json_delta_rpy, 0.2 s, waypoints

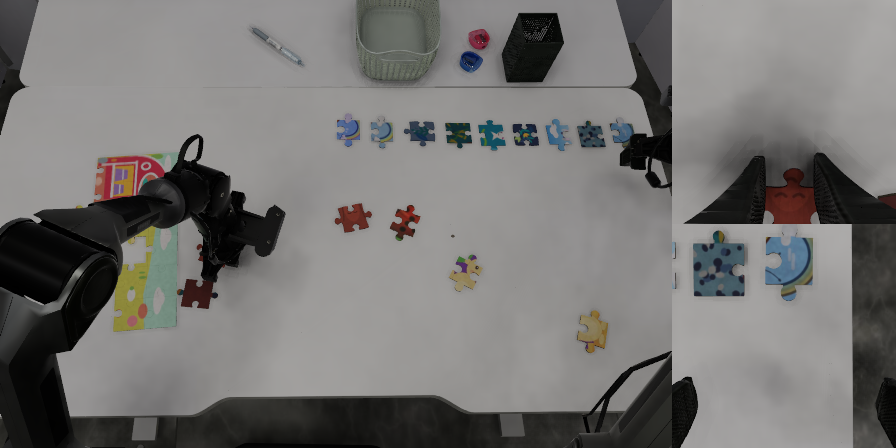R 502 -528 81, 37 1 -93, 3 -100 0, 99. L 335 161 13, -1 -6 -100, -98 22 0, 24. Camera -5 0 863, 42 0 -91, 3 -100 2

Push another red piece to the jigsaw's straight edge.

{"right": {"position": {"x": -0.1, "y": 0.1, "z": -0.1}, "grip": 1.00}, "left": {"position": {"x": -0.7, "y": 17.4, "z": -0.4}, "rotation": {"roll": -0.3, "pitch": 0.5, "yaw": 0.5}}}
